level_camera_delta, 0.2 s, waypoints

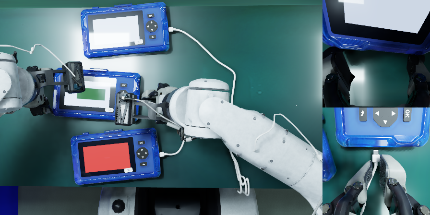R -62 852 30, -50 86 8, 6 -6 100, 10. L -321 861 53, 1 100 -1, 15 -1 -99, 81. Camera 874, -4 100 2, 100 4 0

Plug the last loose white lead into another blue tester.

R496499502500500500490 L500500500500500500499
